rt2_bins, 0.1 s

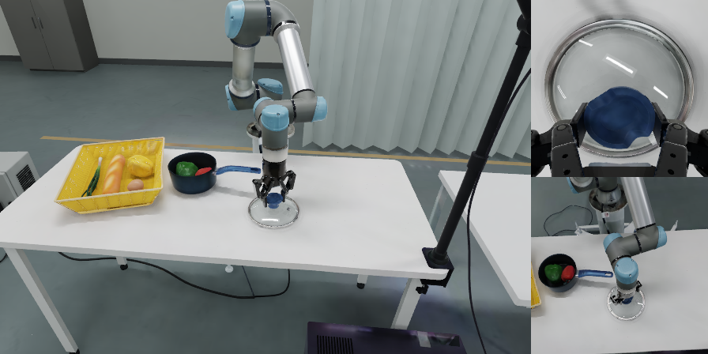R 533 390 43, 0 0 -100, -86 50 0, 62. Camera 1254 875 720, -67 -48 -56, -58 81 0

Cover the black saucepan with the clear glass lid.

0 128 128 134 128 128 128 193
